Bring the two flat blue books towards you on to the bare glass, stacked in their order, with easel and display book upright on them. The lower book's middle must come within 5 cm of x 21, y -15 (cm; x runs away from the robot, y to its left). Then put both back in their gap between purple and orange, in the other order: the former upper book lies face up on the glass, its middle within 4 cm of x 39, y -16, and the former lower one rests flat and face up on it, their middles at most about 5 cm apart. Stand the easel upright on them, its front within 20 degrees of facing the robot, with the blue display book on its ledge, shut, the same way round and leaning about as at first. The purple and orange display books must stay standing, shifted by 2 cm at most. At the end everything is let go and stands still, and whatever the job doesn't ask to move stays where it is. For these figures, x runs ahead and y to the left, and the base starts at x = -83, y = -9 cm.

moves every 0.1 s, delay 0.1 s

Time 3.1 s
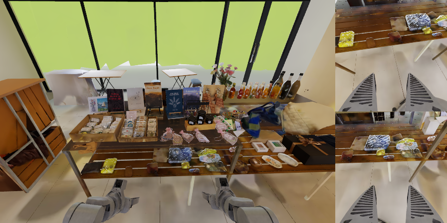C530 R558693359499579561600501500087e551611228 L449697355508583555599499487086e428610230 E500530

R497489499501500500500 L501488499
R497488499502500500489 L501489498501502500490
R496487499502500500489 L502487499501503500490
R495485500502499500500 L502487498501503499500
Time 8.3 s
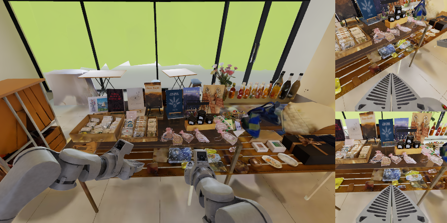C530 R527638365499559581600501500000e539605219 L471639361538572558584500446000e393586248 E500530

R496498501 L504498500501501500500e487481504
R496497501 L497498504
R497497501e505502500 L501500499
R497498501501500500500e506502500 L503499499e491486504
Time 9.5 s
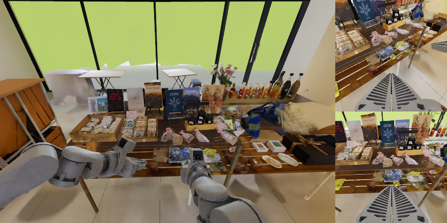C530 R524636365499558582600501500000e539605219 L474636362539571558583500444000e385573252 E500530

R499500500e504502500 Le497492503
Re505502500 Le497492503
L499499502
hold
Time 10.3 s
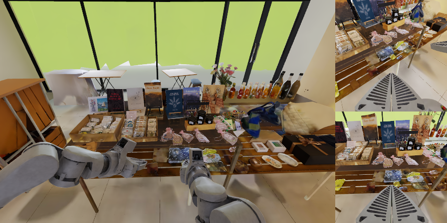C530 R523636365499558582600501500000e540606219 L474637362539571558583500444000e384571253 E500530

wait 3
B505500500
B510501500
B514501500
B518501500
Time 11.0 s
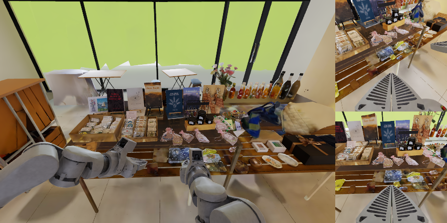C530 R523636366499558582600501500000e540606220 L474637362540571558583500444000e384571253 E500530

B520502500
B521502500
B522502500
B522503500
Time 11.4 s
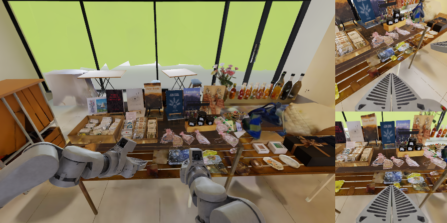C530 R522633363500558582600501500000e538603217 L474634360540571558582500443000e383568251 E500530

B522503500
B522503500
B522503500
B521503500
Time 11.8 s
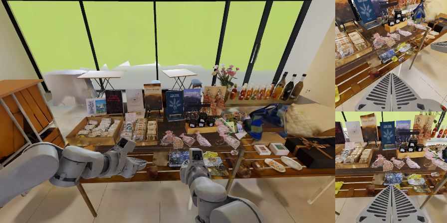C529 R522631363501558582600501498000e535601216 L473632360541571557582500442000e381566253 E500530

B521503500
B521503500
B521503500
B522503500
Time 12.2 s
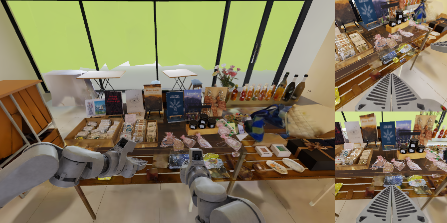C530 R523634359500558582600501499000e539603213 L475634356540571558582500443000e384569248 E500530

B522503500
B522503500
B522503500
B522503500
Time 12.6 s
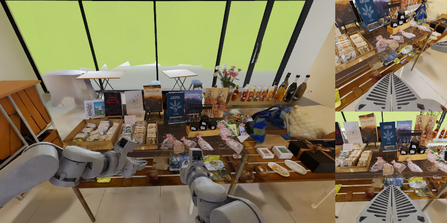C530 R528632364500558582600501499000e542601218 L479632361540571558582500443000e387567253 E500530

B522504500
B521504500
B521504500
B521503500
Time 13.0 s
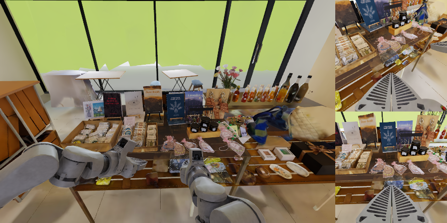C529 R523630362501558582600501499000e538599216 L475630359540571557582500443000e383565252 E500530

B522503500
B522503500
B522503500
B522503500
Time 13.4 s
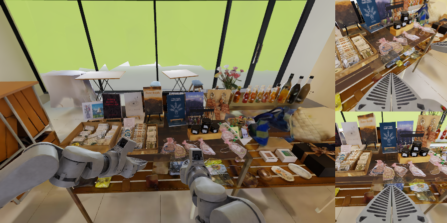C531 R522638364500558582600501499000e537608218 L474638361540571558582500443000e382573252 E500530

B522503500
B521503500
B521503500
B521503500
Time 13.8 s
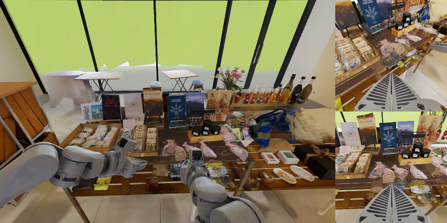C530 R524633362500558582600501500000e539602216 L475633359540571558582500443000e384568251 E500530

B522503500
B522503500
B522503500
B522503500
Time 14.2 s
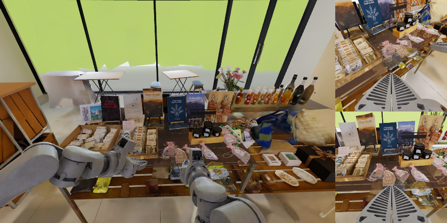C530 R524635363499558582600501501000e541605217 L476636359539571558583500444000e386570249 E500530

B522503500
B522503500
B521503500
B521504500
